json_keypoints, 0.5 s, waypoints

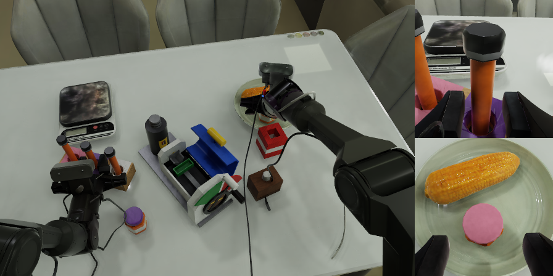R 544 -245 83, 57 -18 -80, -29 -96 1, 60. L 467 203 62, 96 -3 -26, -3 -100 0, 29. Camera 13 7 743, 57 -9 -82, -16 -99 0
{"right": {"points": [475.7, -223.3, 179.6, 555.1, -206.6, 82.6, 532.1, -283.1, 83.5]}, "left": {"points": [351.4, 206.1, 93.3, 466.4, 178.1, 61.9, 467.9, 227.0, 61.9]}}

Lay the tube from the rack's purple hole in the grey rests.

{"right": {"points": [475.7, -223.6, 179.3, 555.2, -206.4, 82.3, 532.0, -283.8, 83.3]}, "left": {"points": [351.6, 207.6, 92.1, 466.1, 178.6, 59.3, 467.9, 228.6, 59.5]}}
